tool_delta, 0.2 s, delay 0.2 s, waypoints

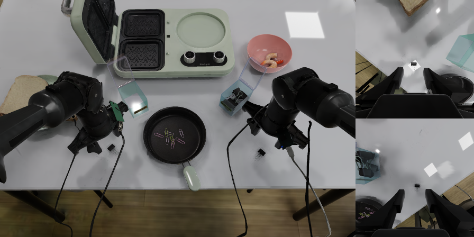R 218 610 275, 7 100 3, 75 -3 -66, 45. L -175 624 272, -1 100 -1, 66 1 75, 44. Camera 680, 0 88 47, 100 0 0

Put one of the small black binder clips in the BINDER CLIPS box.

R487509513501491504499 L500501500500500501501
